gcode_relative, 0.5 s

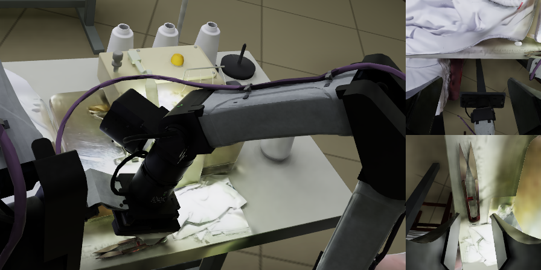R 233 -21 42, 7 24 -97, 100 1 8, 42. L 273 254 317, 48 0 -88, 0 -100 1, 87. Camera -223 226 714, 63 -42 -66, -37 -90 22

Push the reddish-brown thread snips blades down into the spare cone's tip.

T1 G91 G1 X-2.8 Y1.4 Z-12.0 A-0.1 B-0.2 C0.2 S41.7
